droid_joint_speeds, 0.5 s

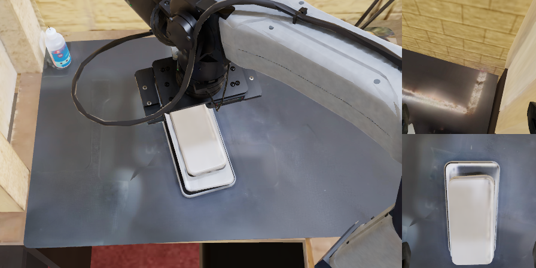R joints 23 90 71 -63 4 27, 285 -122 127, 15 -1 -99, -7 -100 0, 98. L joints 19 51 65 -49 16 10, 271 274 313, 83 -1 -56, 0 -100 2, 98. Camera -5 4 721, 37 -18 -91, -36 -93 4

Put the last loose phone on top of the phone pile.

[0.00, 0.02, 0.04, -0.03, 0.00, -0.01, 0.00, 0.00, 0.00, 0.00, 0.00, 0.00, 0.00, 0.00]
